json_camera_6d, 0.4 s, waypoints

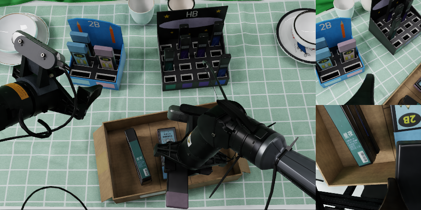R 45 132 742, -27 49 83, 96 18 21, 45. L -143 -45 625, 46 -30 84, 82 49 -28, 78. Camera 851, -1 -39 -92
{"right": {"position": [0.045, 0.132, 0.742], "rotation": [0.048, -0.853, 0.520, 0.961, 0.181, 0.207], "gripper": 0.045}, "left": {"position": [-0.143, -0.045, 0.625], "rotation": [0.326, -0.821, -0.470, 0.825, 0.489, -0.283], "gripper": 0.078}}

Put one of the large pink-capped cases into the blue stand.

{"right": {"position": [0.030, 0.176, 0.681], "rotation": [0.216, -0.597, 0.773, 0.766, 0.594, 0.245], "gripper": 0.000}, "left": {"position": [-0.115, 0.041, 0.566], "rotation": [0.536, -0.467, -0.704, 0.496, 0.848, -0.185], "gripper": 0.079}}
